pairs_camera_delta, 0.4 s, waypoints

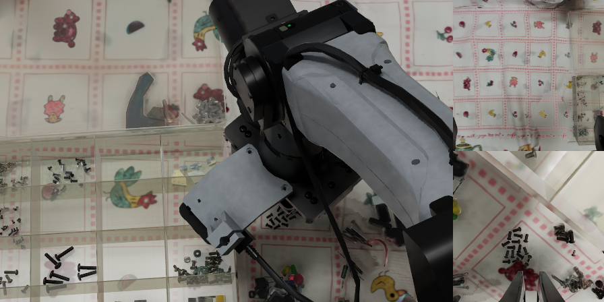R 55 31 839, 1 37 93, -67 -69 28, 12. L -338 -49 585, -3 -11 99, 100 -3 3, 98. Camera 825, 0 -35 -94

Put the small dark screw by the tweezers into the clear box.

R: position x=+5 y=+4 z=+16 rotation rx=+0.3 ry=+0.4 rz=+0.1 grip=+1 | L: position x=+0 y=+0 z=+0 rotation rx=+0.1 ry=+0.0 rz=+0.0
